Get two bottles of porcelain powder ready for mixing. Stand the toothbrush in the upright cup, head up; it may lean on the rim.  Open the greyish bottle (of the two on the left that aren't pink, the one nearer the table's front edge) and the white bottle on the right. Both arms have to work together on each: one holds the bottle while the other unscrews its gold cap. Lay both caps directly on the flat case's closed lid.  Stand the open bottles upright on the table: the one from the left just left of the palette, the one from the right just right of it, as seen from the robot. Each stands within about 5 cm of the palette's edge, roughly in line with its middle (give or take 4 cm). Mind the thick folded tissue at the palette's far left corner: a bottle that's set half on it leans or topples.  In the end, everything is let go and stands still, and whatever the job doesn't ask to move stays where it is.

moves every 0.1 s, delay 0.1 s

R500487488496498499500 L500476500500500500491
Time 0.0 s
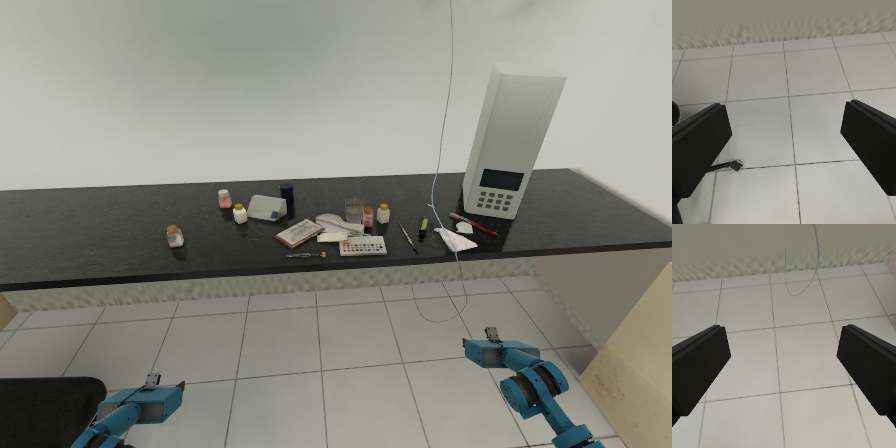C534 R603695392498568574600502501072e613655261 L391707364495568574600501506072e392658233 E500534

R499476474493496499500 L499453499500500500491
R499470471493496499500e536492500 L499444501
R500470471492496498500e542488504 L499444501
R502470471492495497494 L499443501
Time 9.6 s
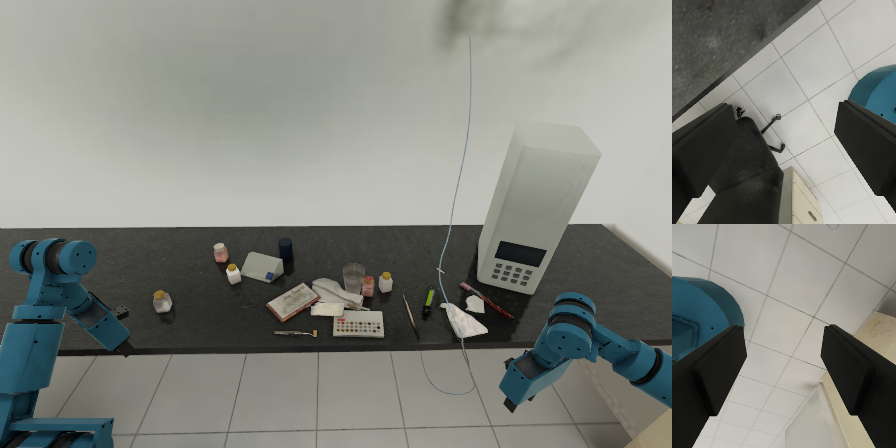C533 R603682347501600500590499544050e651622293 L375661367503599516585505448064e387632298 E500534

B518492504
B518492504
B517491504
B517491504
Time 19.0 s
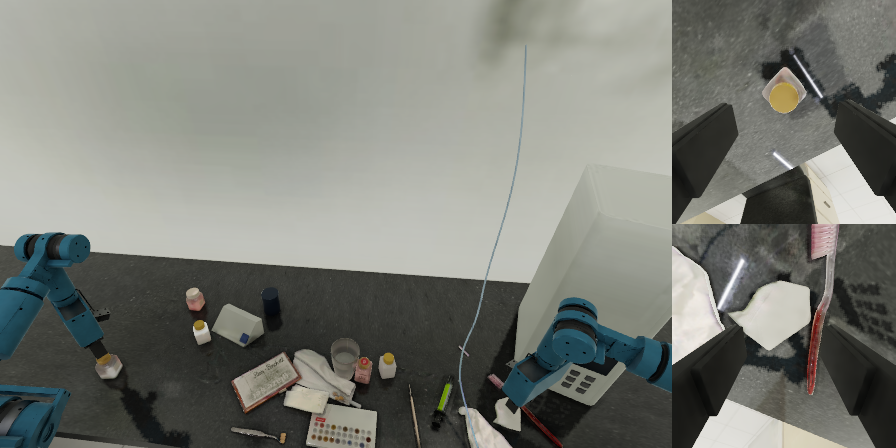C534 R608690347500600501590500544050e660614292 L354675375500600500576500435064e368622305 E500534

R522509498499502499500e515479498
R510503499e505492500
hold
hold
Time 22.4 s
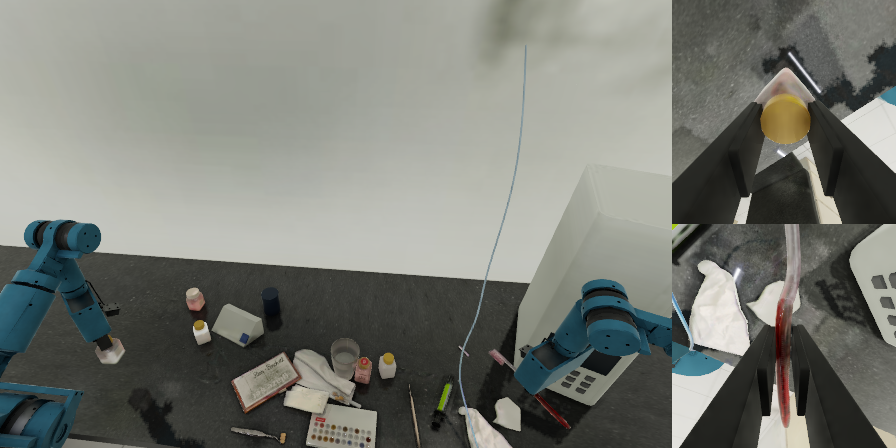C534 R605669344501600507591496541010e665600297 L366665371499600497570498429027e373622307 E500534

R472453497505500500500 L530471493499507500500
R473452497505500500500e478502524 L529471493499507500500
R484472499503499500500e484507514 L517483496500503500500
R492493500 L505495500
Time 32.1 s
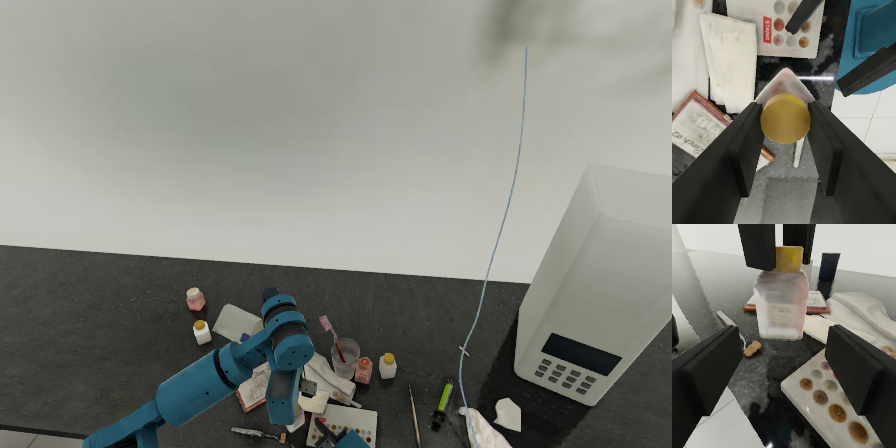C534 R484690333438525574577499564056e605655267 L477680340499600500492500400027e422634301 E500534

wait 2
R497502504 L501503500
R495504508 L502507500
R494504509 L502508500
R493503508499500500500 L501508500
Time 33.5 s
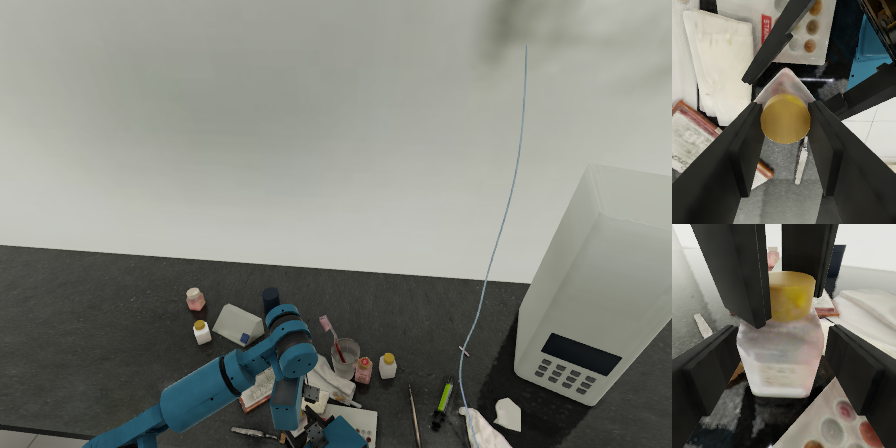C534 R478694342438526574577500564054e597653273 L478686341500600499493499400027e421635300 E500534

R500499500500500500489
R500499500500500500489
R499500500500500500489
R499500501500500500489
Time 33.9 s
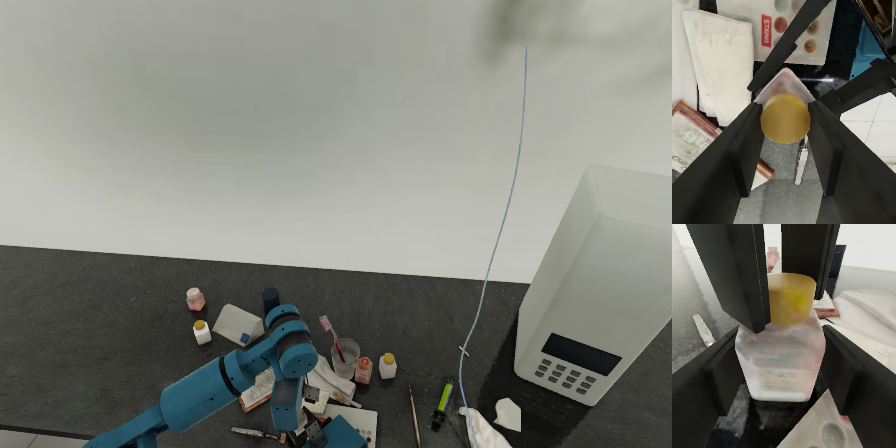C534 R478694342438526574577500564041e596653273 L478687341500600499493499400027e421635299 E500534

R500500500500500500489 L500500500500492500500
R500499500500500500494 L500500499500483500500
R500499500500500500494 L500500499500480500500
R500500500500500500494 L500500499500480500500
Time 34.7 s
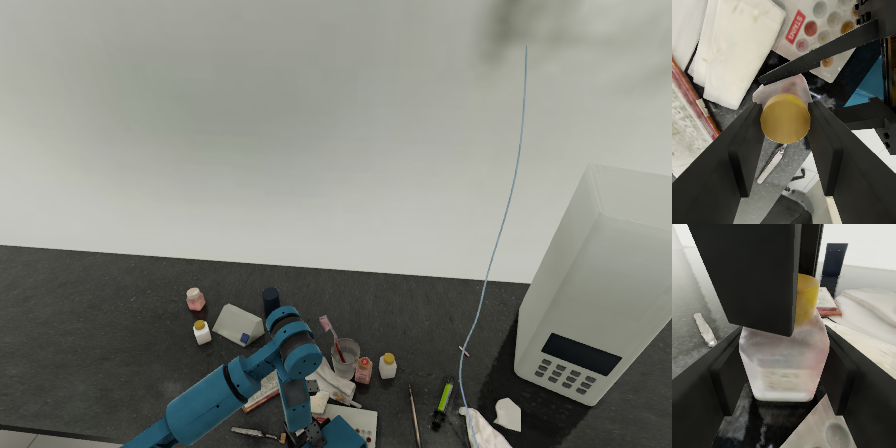C534 R478695342438527574577500564039e596653273 L478687340500600500537500407027e426638294 E500534

L501499499500480500500e497499502
L500500500500481500500
L500500500500481500500
L500500500500481500500
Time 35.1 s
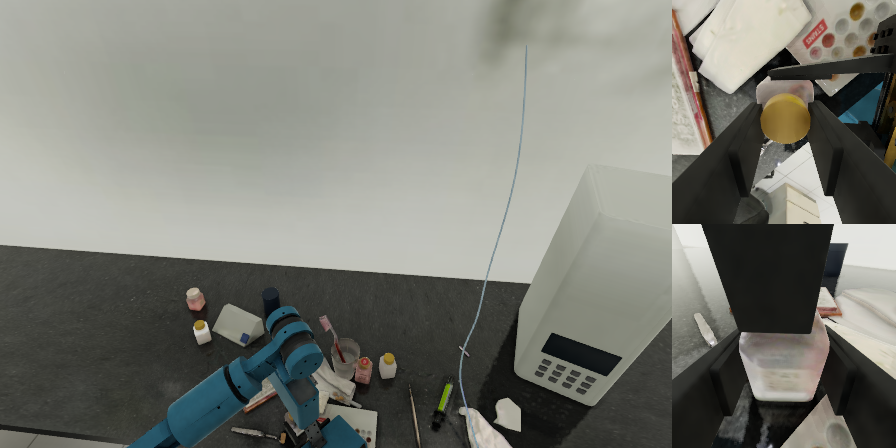C534 R478694342438527574577500564039e596653273 L478687340500600500563500423027e427638294 E500534

L501500499500481500500e497499502
L501500499500481500500e494499504
L499499500500481500500
L500499500500481500500
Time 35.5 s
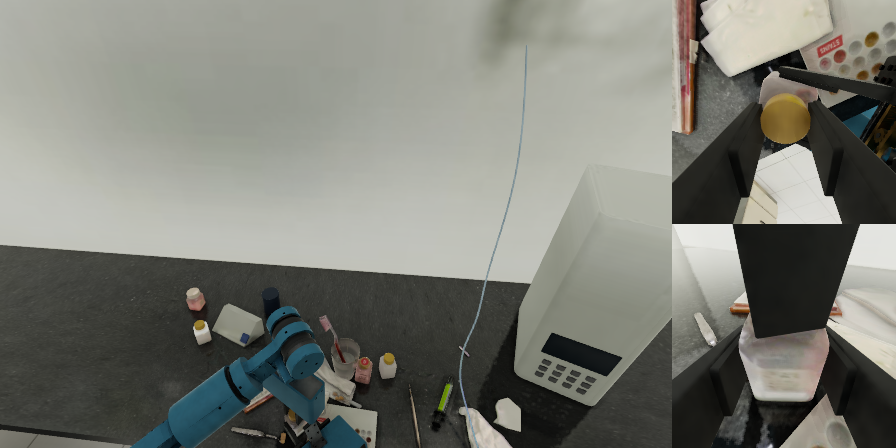C534 R478695342438527574577500564039e596653273 L478687340500600500583500445027e428639293 E500534

L501500500500481500500
L501499500500480499500e496499503
L501499499500480499500e492498506
L499499500500482501500
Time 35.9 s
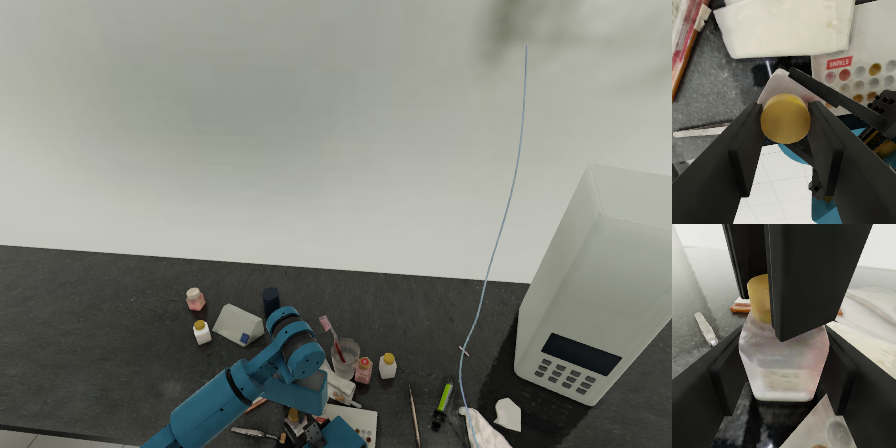C534 R478695341438527574577500564039e596653273 L479687340500600500596500473027e429639291 E500534

L500498500500481500500
L501498500500480500500
L501499499500481500500e496498505
L501499500500481500500e492497508
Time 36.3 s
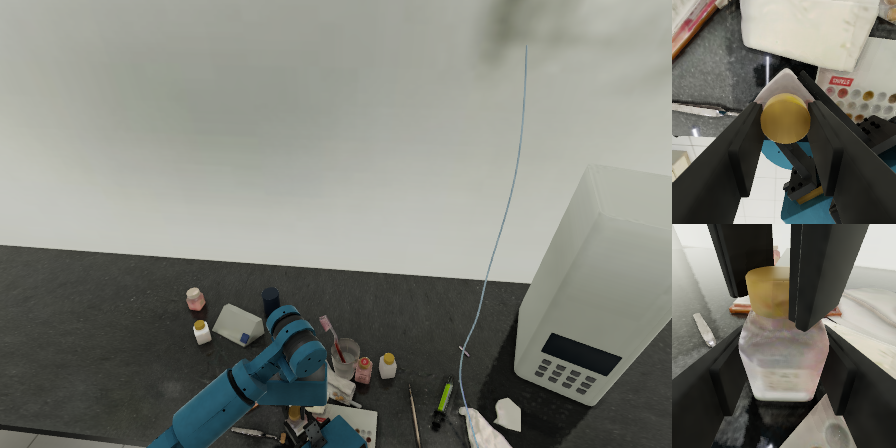C534 R478695342438527574577500564039e596653273 L479686340500600500600500502027e431639291 E500534

L498499501500481500500
L500498500500481500500
L501499500500481500500e499499502
L501499500500480500500e495498506
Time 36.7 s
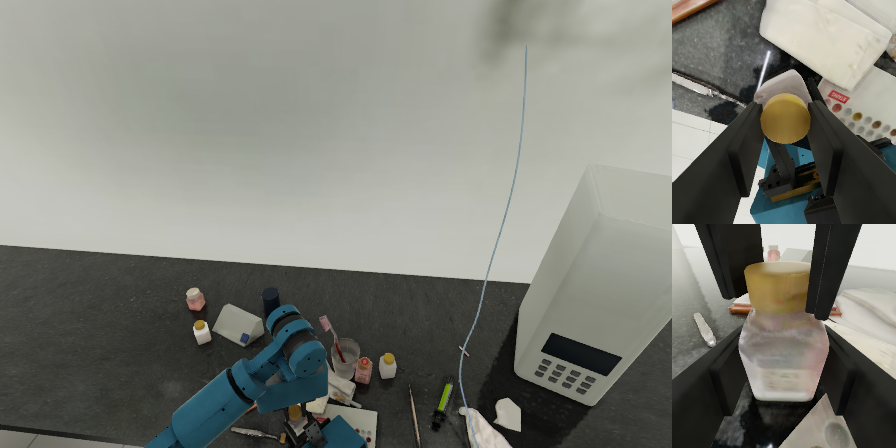C534 R478695342438527574577500564039e596653273 L479686340500600500595500531027e431639291 E500534

L499496500500485500500
L500492500500488500500
R500499500500500500525 L501490500500493500500
R500499500500500500525 L501489500e490493514
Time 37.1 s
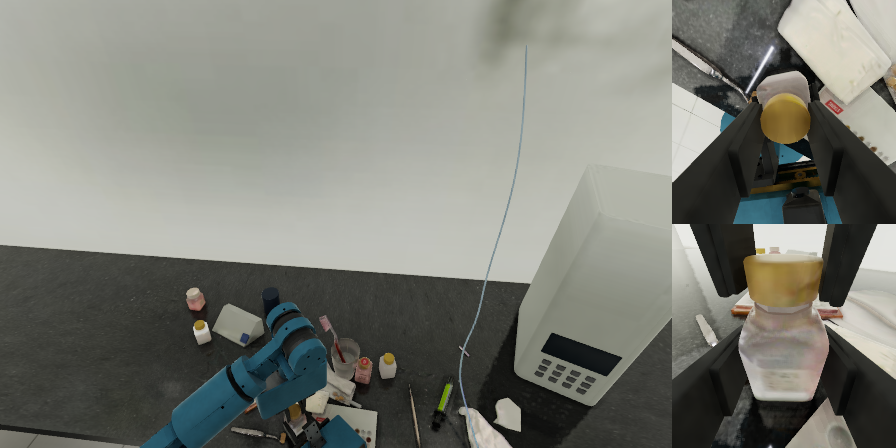C534 R477694342438526574576500564043e596653273 L479684340499600500587501550027e430638292 E500534

R500500500500500500516 L500489500e486492518
L497489503
R507492491 L492486508
R515484481 L485483514
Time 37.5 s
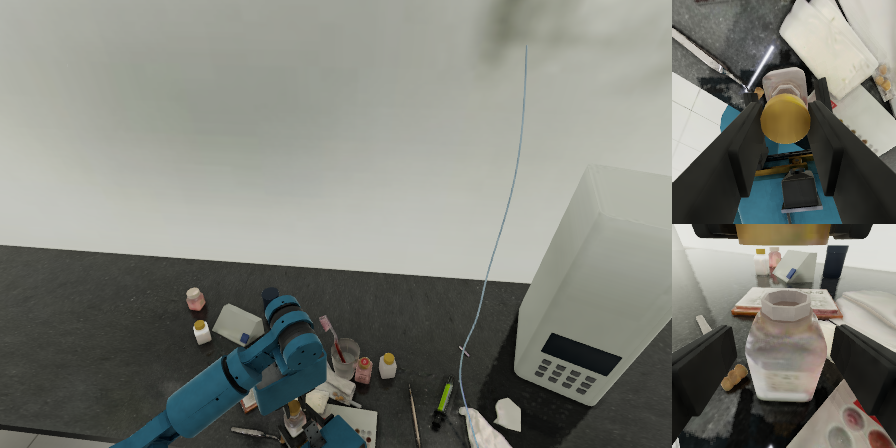C534 R478693341438526574577500564063e597653272 L478679340500600500586500551027e427636297 E500534

R519483477 L483482517e482487521
R518484477 L483482516e480485522
R516472499498504502500 L488476521
R515459520495509504500 L498471524
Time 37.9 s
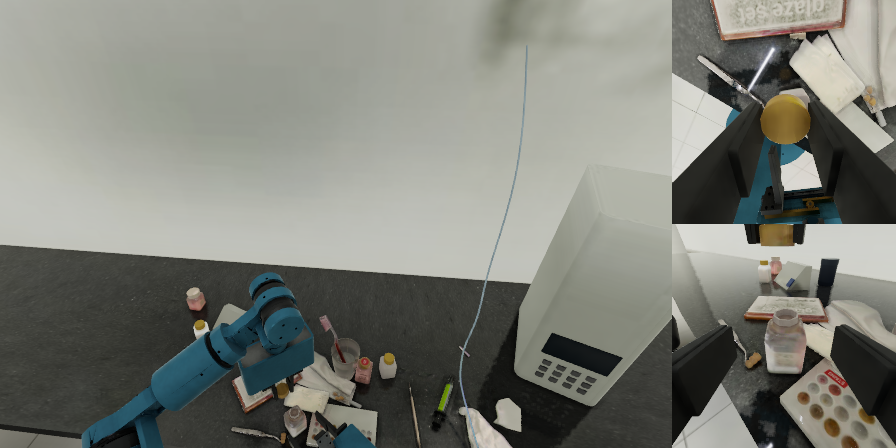C534 R485685334439526575577500563063e605655267 L472672346500600500586500551027e422630304 E500534

R513452528494511505500 L502469525500498500500
R511452527494510505500 L502469525e498467527
R511452527495510505500 L502469525500498500500e494464528
R511452528495511505500 L499469526
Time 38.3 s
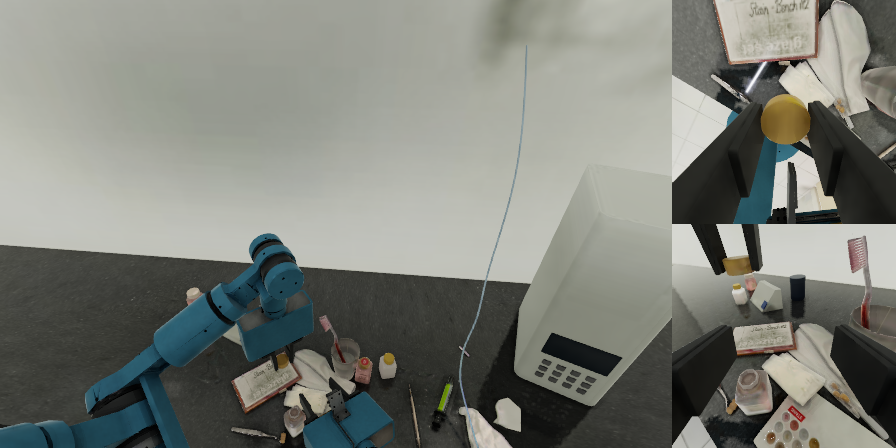C534 R491666345450530581586510550063e603655268 L472659356500600499585501553027e422619313 E500534

R505471516497506503500 L500482515
R500490503 L501494504
hold
hold
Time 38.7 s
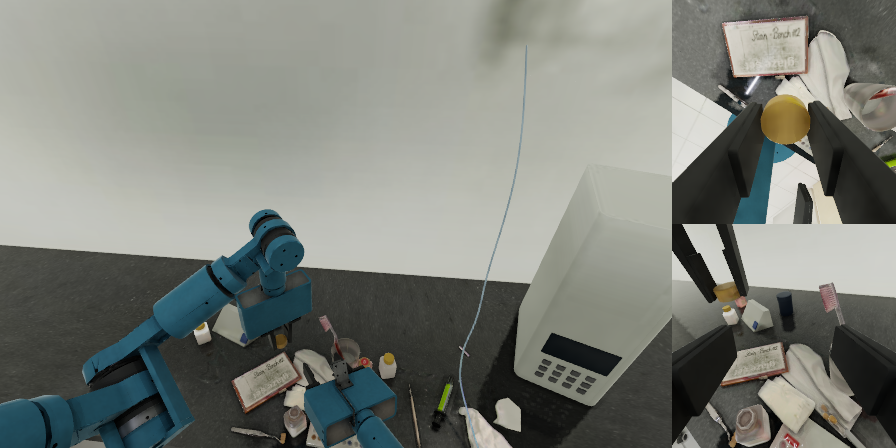C534 R493656351454531583589515543063e598654271 L471653362499600500584501554027e422612318 E500534

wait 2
L489524504500494499500e487514495
L463578509500481499500e460540482
L438618505500473501500e441556469
L441599496499480502500e450544470
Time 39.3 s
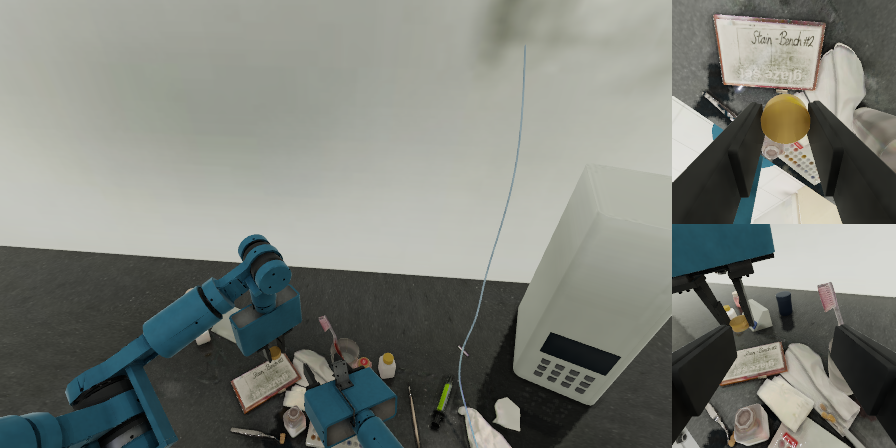C534 R493656351454531583589515543063e598654271 L462674364501600501573498568027e414621314 E500534

L470544494499492501500e477519485
L493508498
hold
hold
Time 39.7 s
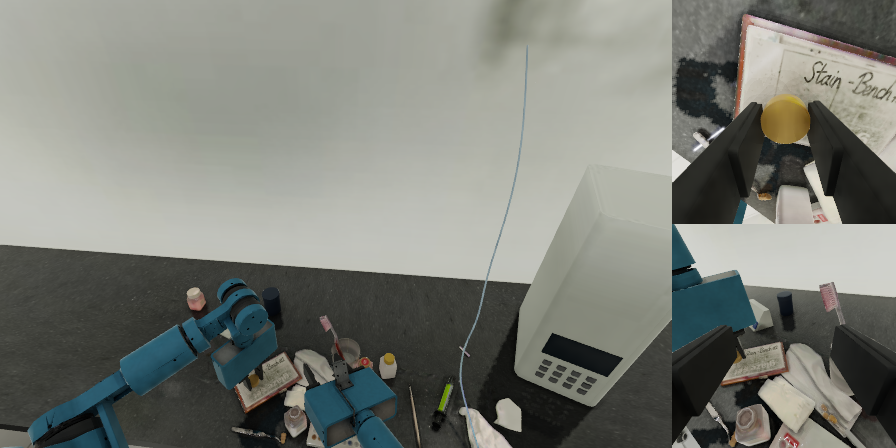C534 R493656351454531583589515543063e598654271 L451692362500600500564500577027e403631307 E500534

hold
R501500504496505503500 L500504501
R502500507492511506500 L499509503
R500499507490513507500 L498510503
R500500507490512507500 L498509502
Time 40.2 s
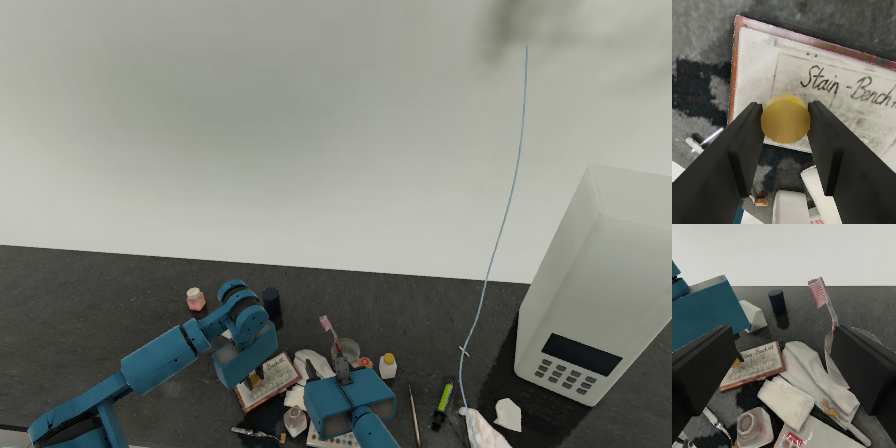C534 R494656353462536585592521532063e592654269 L451694363500600500564500577027e403631307 E500534

R500499507491512507500 L499507501
R501499508491513507500 L500506500
R501499508490513508500e474493508 L500503500500500500515
R501499507490512507500e477491513 L500500499500500500515
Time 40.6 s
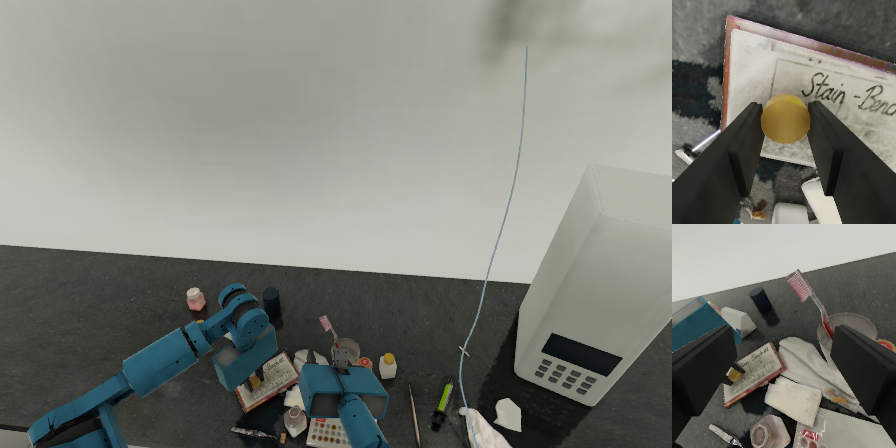C534 R495657356474545585593534510063e579653268 L450697364500600500564500577031e403631307 E500534

R501498508491512506500 L500499500500500500507
R500498508491512507500
R500494508491512507500e478487518 L500491500
R501490507490513507500e481483526 L500482500
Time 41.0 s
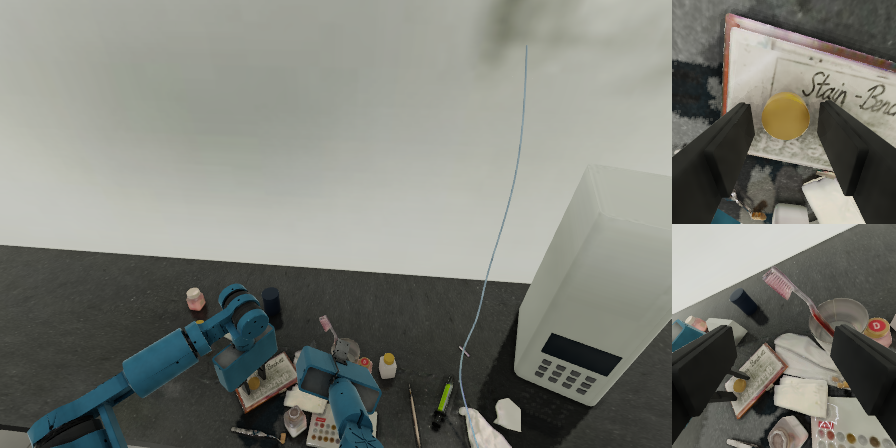C534 R496657359485556581589543487063e569649271 L450697363500600500564500577042e403631307 E500534

R501482509491512507500 L501470501500500500514
R501477509491512507500 L501460501500500500514
R499485505495507504500e489485520 L501475501500500500506
R498493502e499494510 L501493501
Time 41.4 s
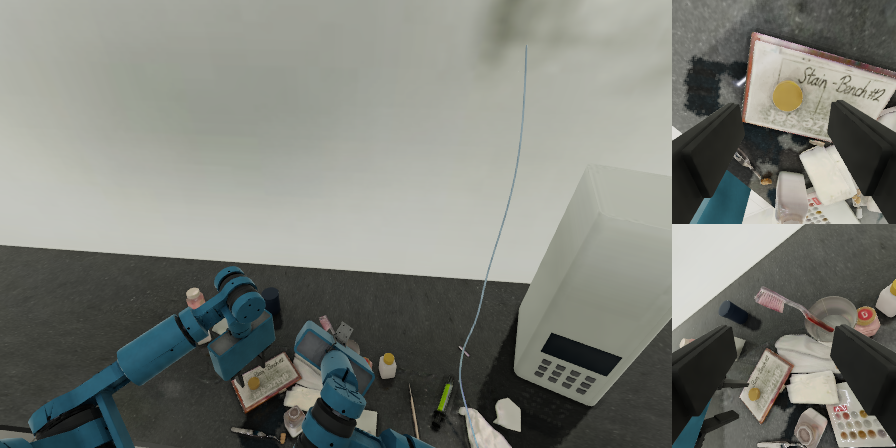C534 R497652362493566575582547466063e560643280 L450686363499600500564501577055e403628309 E500534

hold
hold
hold
R508491502495504502500
R516481504490508505500
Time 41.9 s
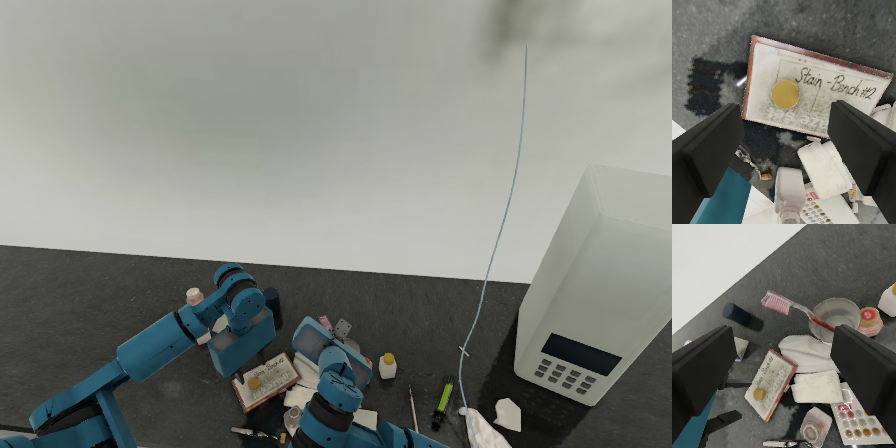C534 R497650362494568573580547463063e559640283 L450684364499600500564500577055e403627310 E500534

R510484505495505504500e503484527
R502493503e503494512
hold
hold
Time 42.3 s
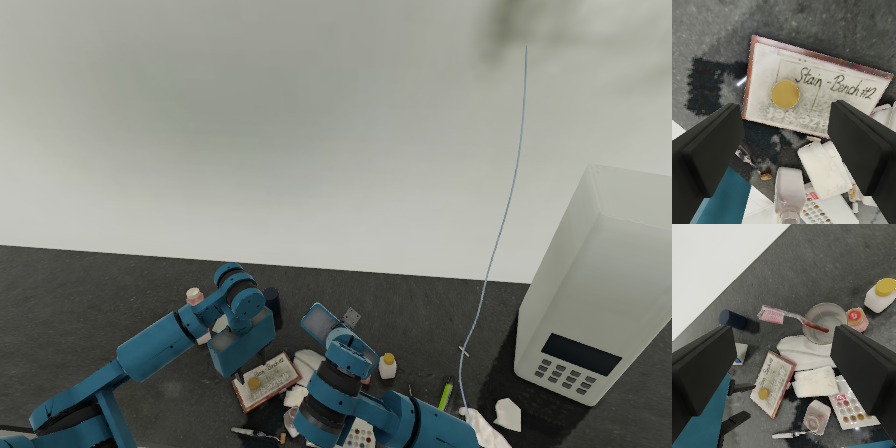C534 R500645363495572569576547456063e560636291 L450684364499600500564500577055e403627310 E500534

R502503502499501500500e500499502
R505512505496504501500e504497507
R511523508492508503500e509495512
R519532512488512505500e514494517
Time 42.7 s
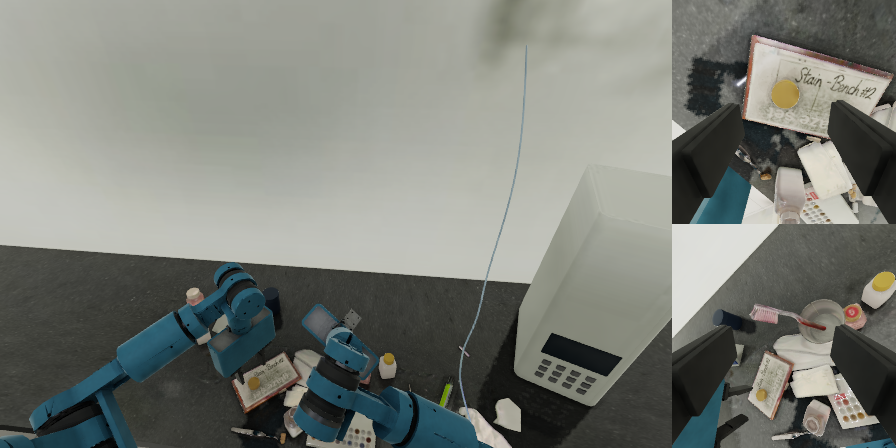C534 R501649364497575566573546450063e561635293 L450684364499600500564500577055e403627310 E500534

R526538514485516506500e518491521
R532540514484520507500e521489524
R537538513483524508500e524487526
R540534511482528509500e525484526
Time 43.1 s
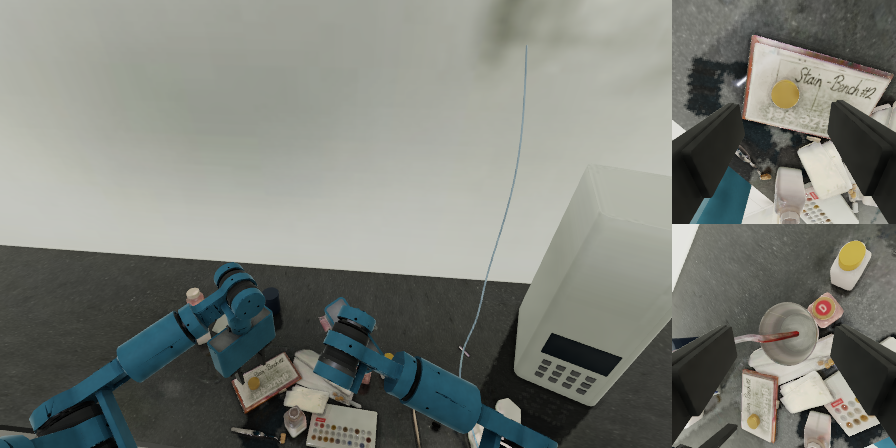C534 R512666369504589546552537423063e568631302 L450684364499600500564500577055e403627310 E500534

R540528508482530509500e525483525
R538521506483530509500e524482524
R534514505485530508500e523482521
R528507504486528507500e520483518
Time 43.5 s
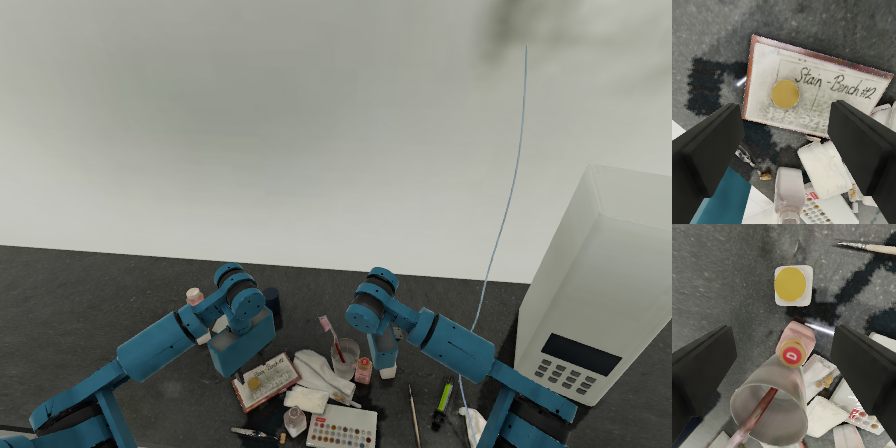C534 R528678372506598518508517402063e578625312 L450684364499600500564500577055e403627310 E500534

R521502503489523507500e517485515
R515499502492517505500e514489510
R510499501495510503500e508493506
R504499501498504501500e503497502
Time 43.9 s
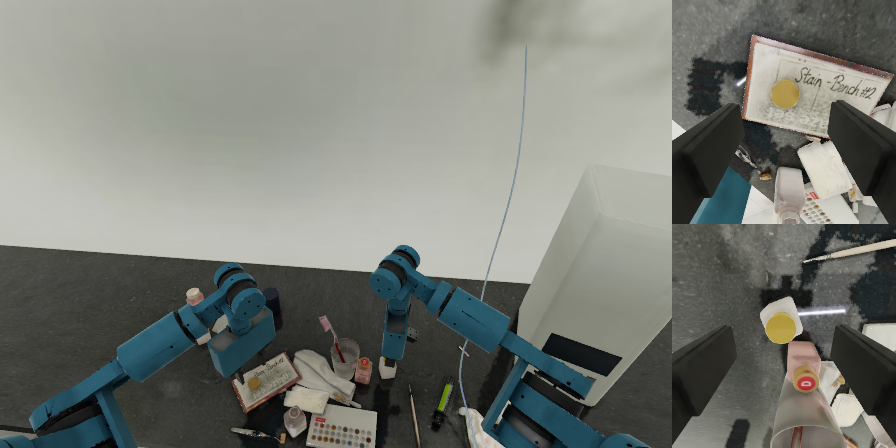C534 R536679373501600501477501403063e584619318 L450684364499600500564500577055e403627310 E500534

hold
hold
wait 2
R498505501500500500494
R497509501501500500494
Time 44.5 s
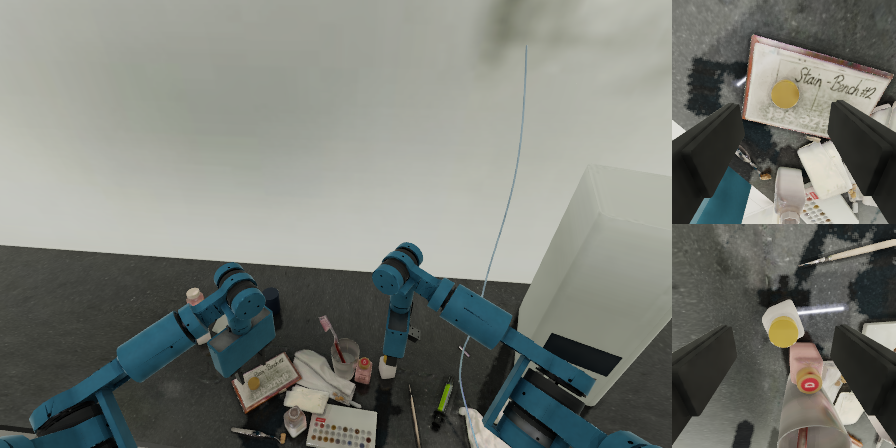C534 R537679374500600500475500403062e585619318 L450684364499600500564500577055e403627310 E500534

R497510501501500500489
R498511500500500500489
R498511500500500500491
R499510500500500500495
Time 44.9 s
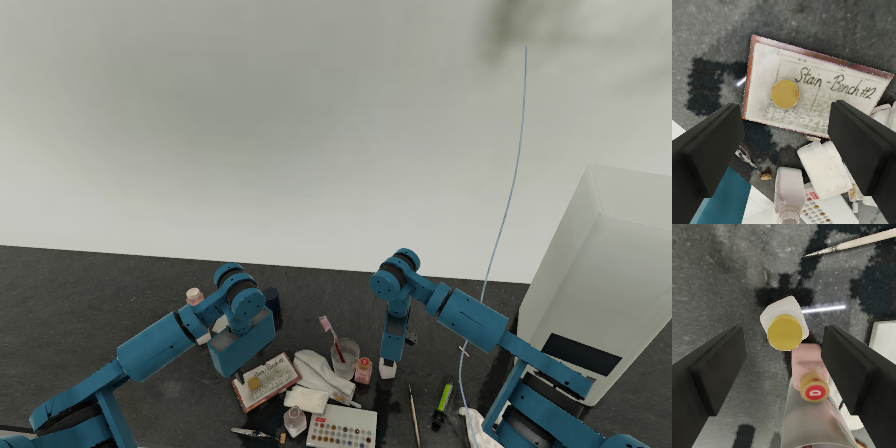C534 R535683374500600501474501403049e584620318 L450684364499600500564500577055e403627310 E500534

R499510500
R500509500
R500505500500500500494
R500502500500500500494
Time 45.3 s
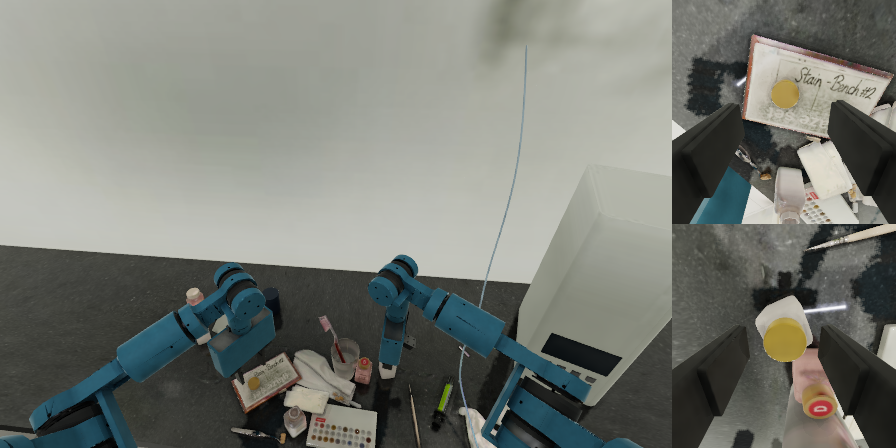C534 R535687374500600501474501403045e583620317 L450684364499600500564500577055e403627310 E500534

R500501500500500500489e504496503
R500500500500500500489e504496504
R502500501500499499489
R501500500500500500489
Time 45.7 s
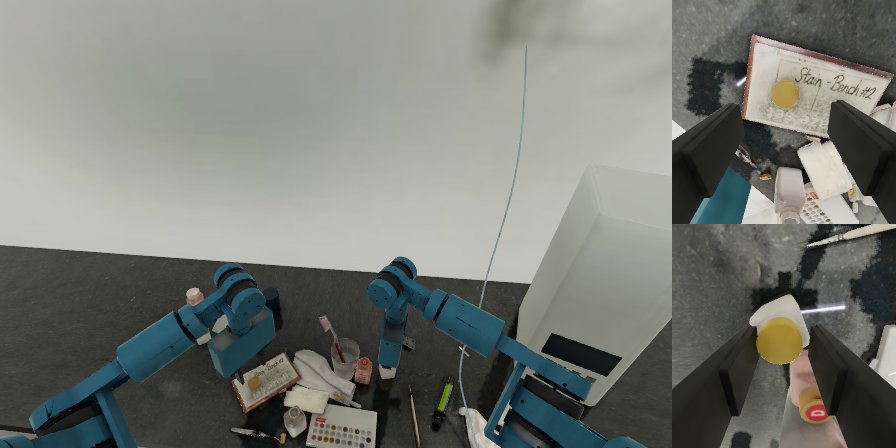C534 R534688374500600500475500403031e584620317 L450684364499600500564500577055e403627310 E500534

R500500500500500500489
R500500500500500500489
R500493500500500500494
R500486500500500500494
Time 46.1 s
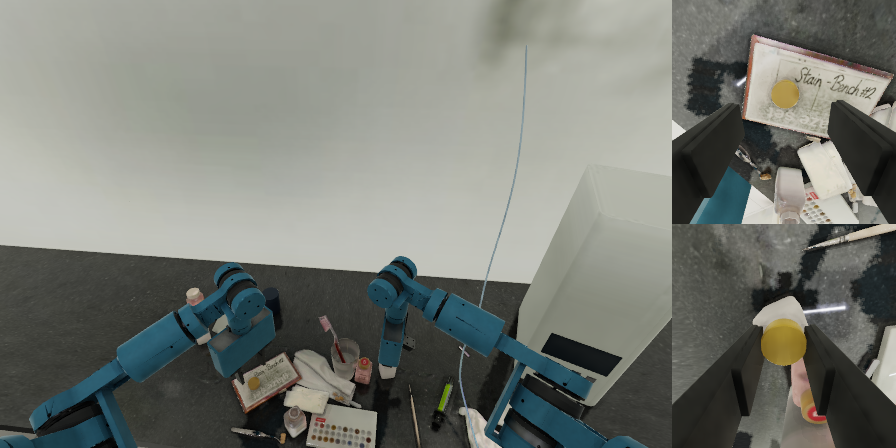C534 R535687374500600501475501403025e584619318 L450684364499600500564500577055e403627310 E500534

R500476500500500500494
R500468500500500500504
R507468488500507500500
R515472474500513500500
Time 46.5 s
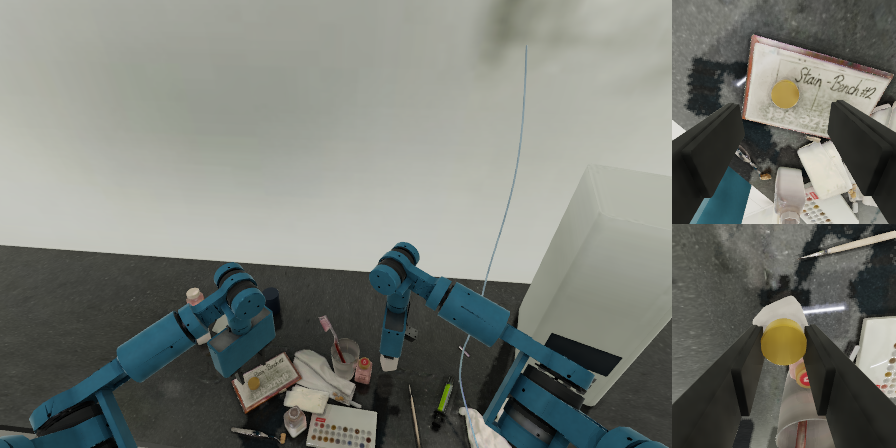C534 R535677372500600500472500404026e585618319 L450684364499600500564500577055e403627310 E500534

R519476469500515500500
R519476469500515500500
R518476468500515500500
R518476468500515500500
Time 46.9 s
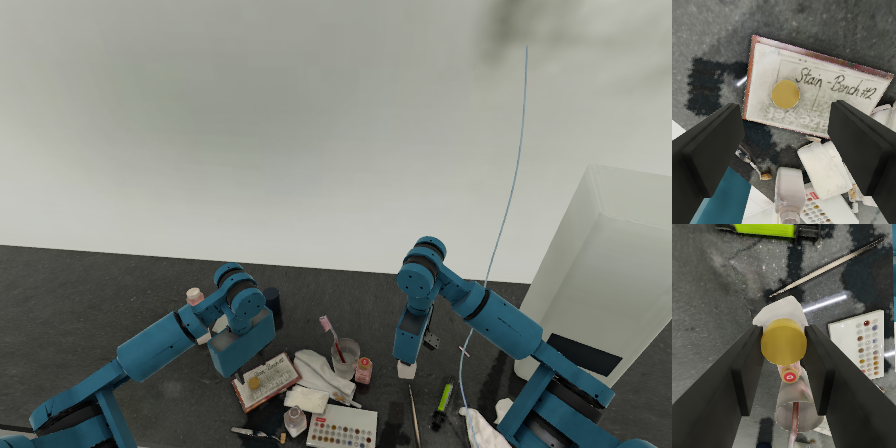C534 R543665360501600500451500413026e592623316 L450684364499600500564500577055e403627310 E500534

R510486482500508500500
R502497496
hold
hold
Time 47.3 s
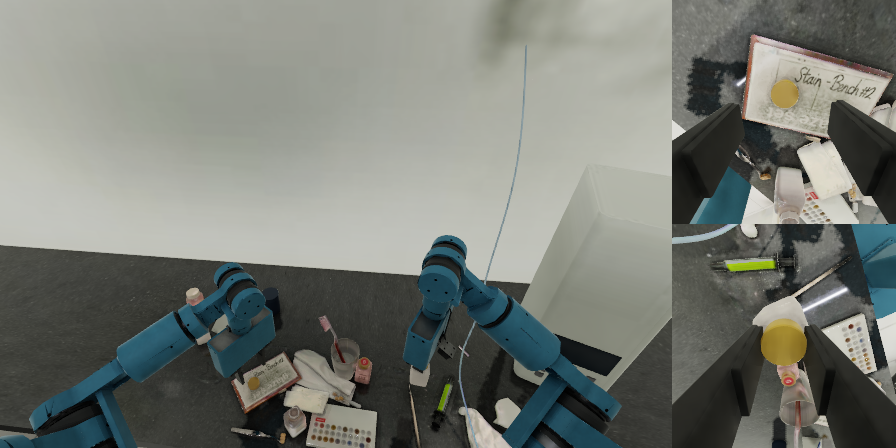C534 R547661354501600500442500418026e594626314 L450684364499600500564500577055e403628309 E500534

L504495496508502501500
L508490492515503502500
L510490488517503502500
L509490488517503502500
L509490487516504502500e506524474
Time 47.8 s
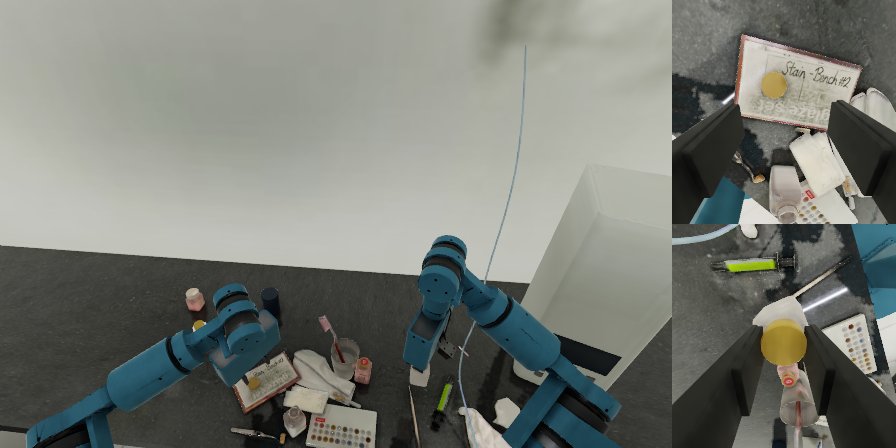C534 R547661354501600500442500418026e594626314 L454679361497598521567486573055e401634304 E500534

L510489488516504502500e510526470
L512490487516503501500
L511490487517503502500
L506495492510502501500e505513482
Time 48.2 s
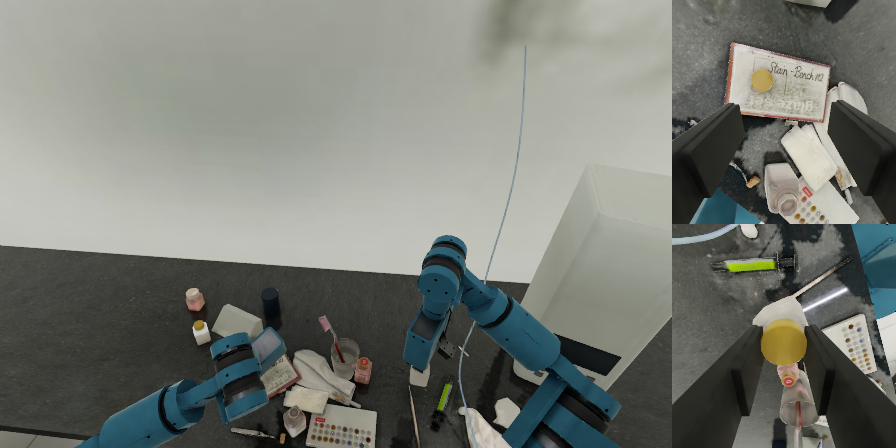C534 R547661354501600500442500418026e594626314 L458674357495589545571471565055e403642294 E500534

L502500497e506508488
hold
hold
L500500501e501500500
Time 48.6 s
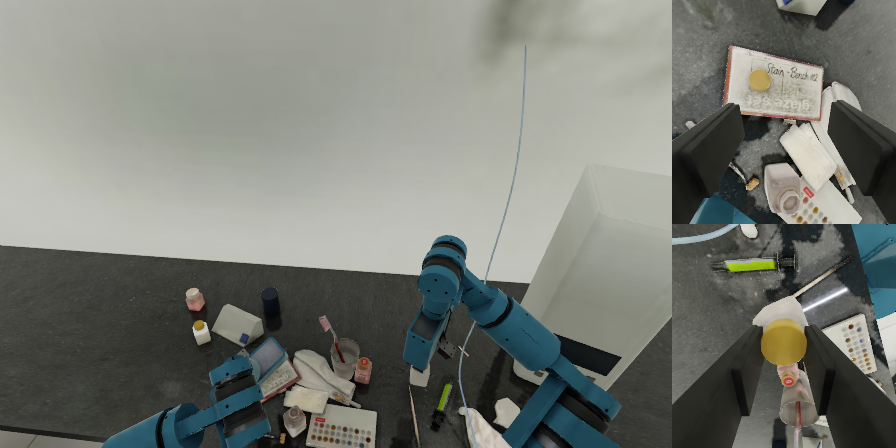C534 R547661354501600500442500418026e594626314 L459674355494586550572469562055e404645290 E500534

L503501504502500500500e501502497
L506502509505500499500e502505492
L508503514507501498500e502508487
L509504516510501498500e502510483
L510504518512502498500e502511480
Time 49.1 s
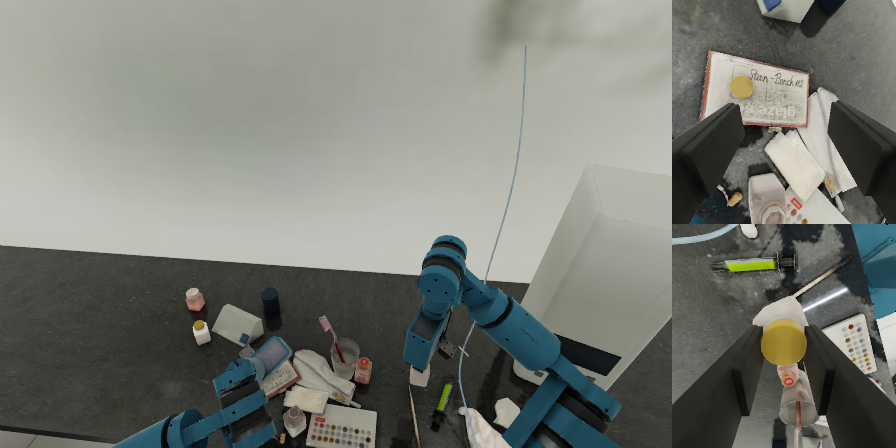C534 R547661354501600500442500418026e594626314 L462674361496581558572461558055e405647286 E500534

L511503519513503499500e503512477
L512501518515504500500e505513474
L514499515517506502500e505513471
L516499511517508504500e505513469
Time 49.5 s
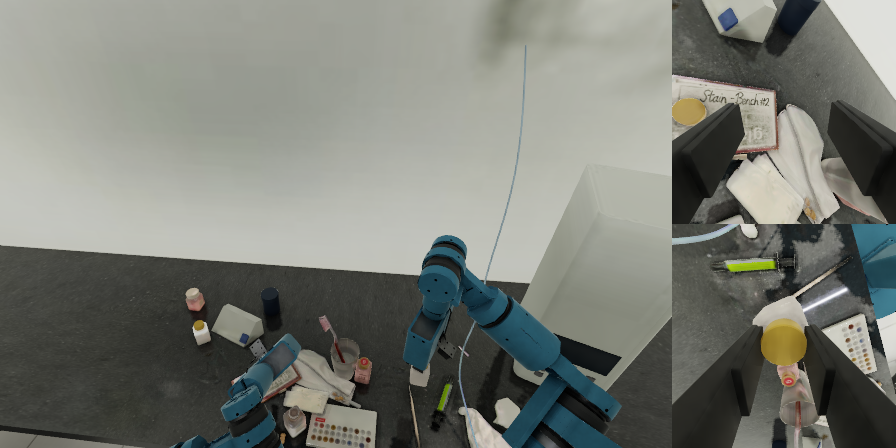C534 R547661354501600500442500418026e594626314 L467674369501566575574449544055e407653277 E500534

L520498506517510506500e506512467
L524499499518512508500e506511466
L530500491517514510500e505510465
L535503483516516511500e506508464
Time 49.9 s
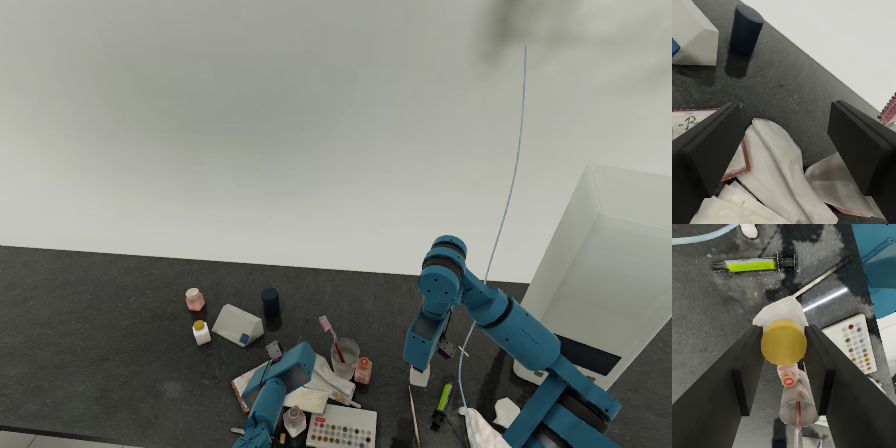C534 R547661354501600500442500418026e594626314 L477672372509544589585450516055e410658263 E500534

L540506476515518512500e505507464
L544511468514519513500e505506465
L547514460512520513500e505504466
L547519454510520514500e505503467
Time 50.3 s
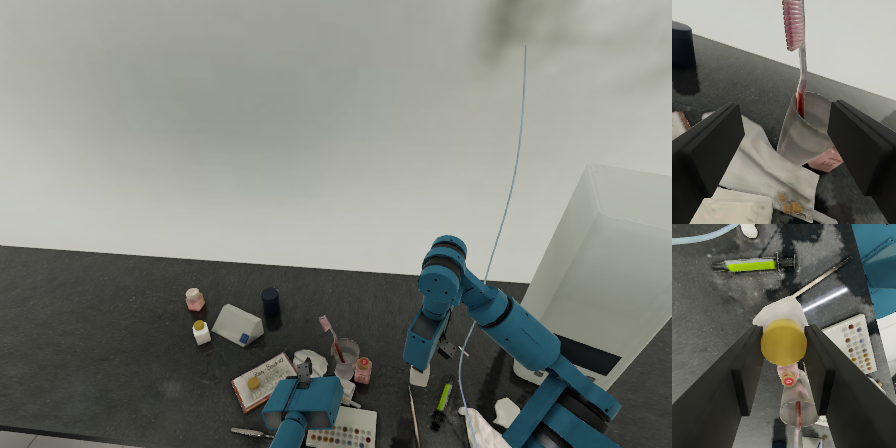C534 R547661354501600500442500418026e594626314 L496674362529526592592467481055e413660249 E500534

L545522451509520513500e505501469
L542524449507520512500e504500472
L537525450505518511500e503500476
L532523454504515509500e504499480
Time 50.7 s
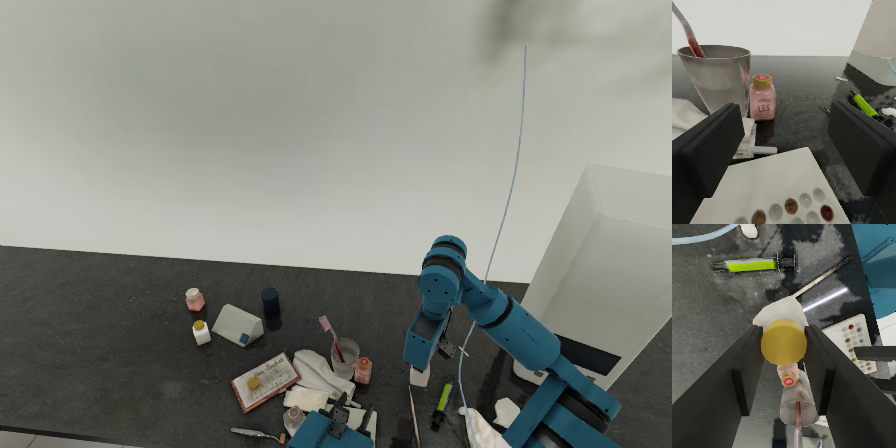C534 R547661354501600500442500418026e594626314 L513681344549523584587487453055e415661237 E500534

L525520461503512507500e503499484
L517515470502509505500e502499488
L509508483501505503500e501499493
L504503494e501500497
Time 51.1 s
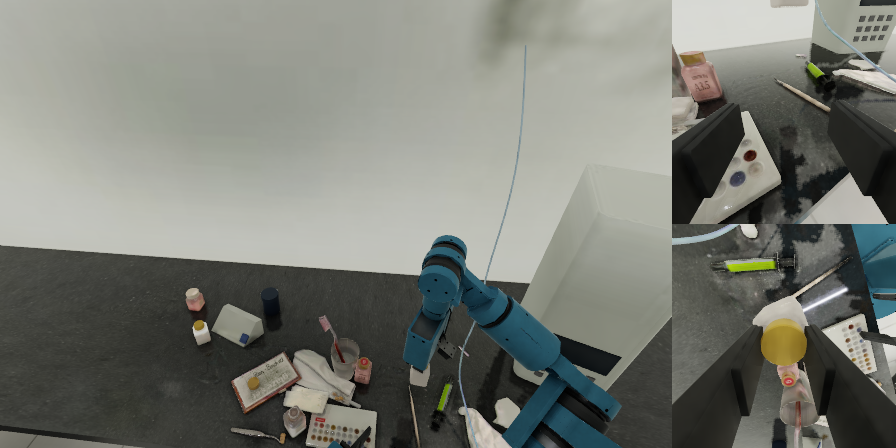C534 R547661354501600500442500418026e594626314 L525690327561525575577500437055e416661230 E500534

hold
hold
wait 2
R498502499500502500500e500501499
R494508494500506500500e499505496
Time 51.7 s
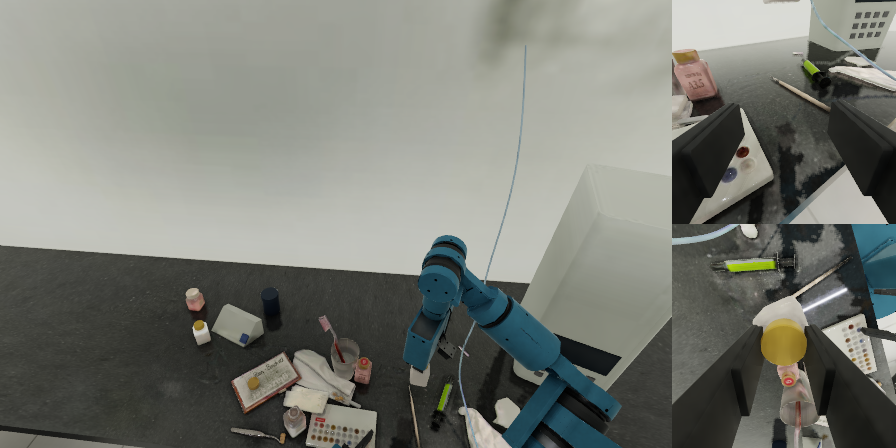C534 R547661354501600500442500418026e594626314 L526690326562525574577500436055e416661230 E500534

R489516487501510500500e498510491
R484522481501514499500e496513487
R481525477500516500500e495515485
R480526474500517500500e496515483
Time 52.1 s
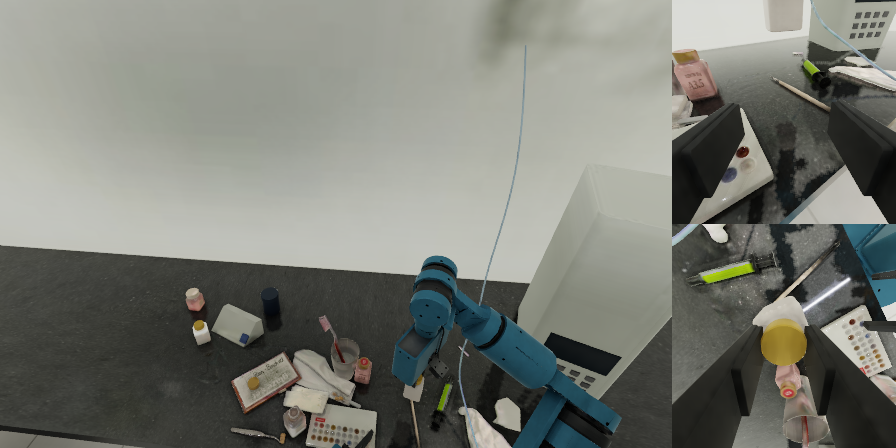C534 R543668348502600501428502431026e593630310 L526690326562525574577500436055e416661230 E500534

R480526472500516500500e496515483
R481522474500514501500e496513484
R485517479500511501500e497510487
R491510487500506501500e498506492
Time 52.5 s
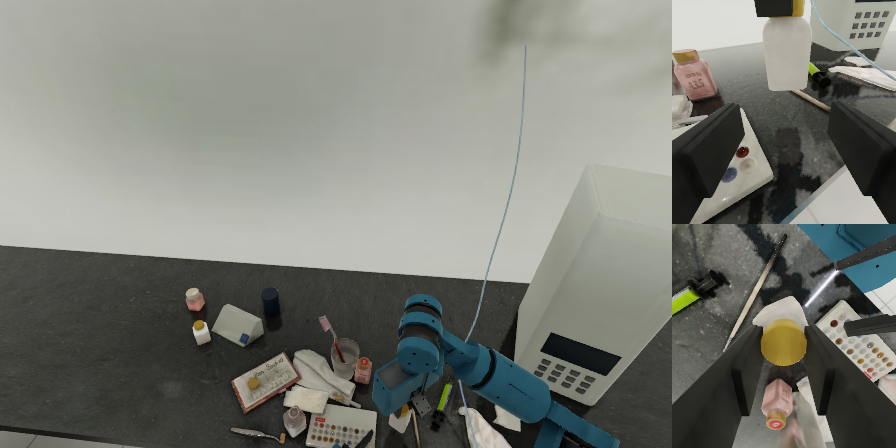C534 R535678337501600501414501449026e592636304 L526690326562525574577500436055e416661230 E500534

R497504494e499502497
R499500499
hold
hold
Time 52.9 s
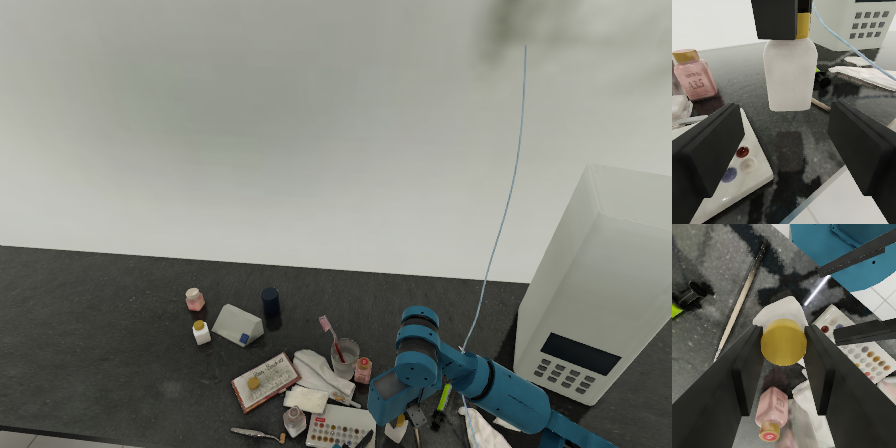C534 R533680334500600501412500452026e592637302 L526690326562525574577500436055e416661230 E500534

hold
R498503501 L502501504
R496507501 L504504508
R496508501 L505503510
R497508501 L506502509
R498509500 L506502509
